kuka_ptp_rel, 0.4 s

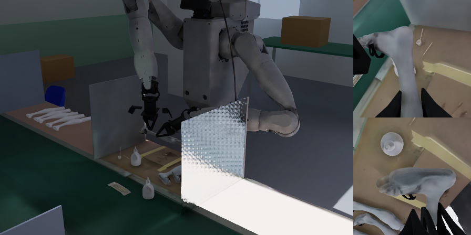R joints 52 -180 -25 115 110 16 -24, 426 -48 178, -3 -6 -100, -87 -49 5, 0. L joints 14 46 -65 -127 14 35 -13, 380 -38 130, 62 -61 -49, -78 -47 -41, 22. Camera 1650 1199 868, -71 -62 -34, -66 75 0

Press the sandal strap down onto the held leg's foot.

R: PTP_REL {A1 1.47, A2 -0.04, A3 1.37, A4 -1.36, A5 0.96, A6 -0.79, A7 0.35}
L: PTP_REL {A1 0.09, A2 0.02, A3 0.05, A4 -0.02, A5 -0.12, A6 0.11, A7 0.30}
L: GRIP(0.0)
